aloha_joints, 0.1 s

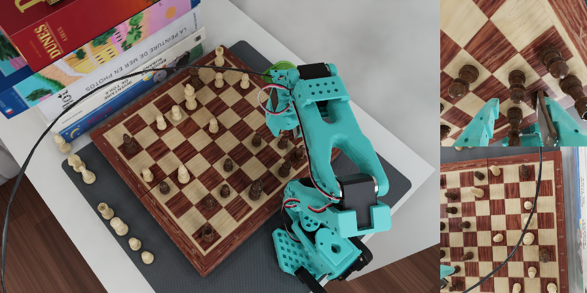R joints 29 -33 40 79 -96, 113 -77 66, 9 -4 -99, -61 -79 -3, 18. Camera -26 180 559, 34 -29 -89, -64 -77 1
[0.514, -0.582, 0.694, 1.383, -1.670, 0.17]

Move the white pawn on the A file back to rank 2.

[0.506, -0.596, 0.656, 1.431, -1.668, 0.17]
